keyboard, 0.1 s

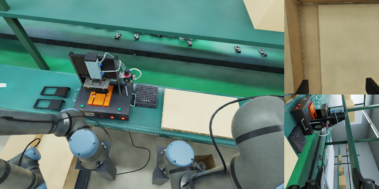R 487 566 267, -78 12 62, -3 -99 14, 48. L -600 1072 101, -1 100 0, 11 0 99, 88. Camera 930, 2 83 56, 100 -3 0

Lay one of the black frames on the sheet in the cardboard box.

L> d1 r14 w15
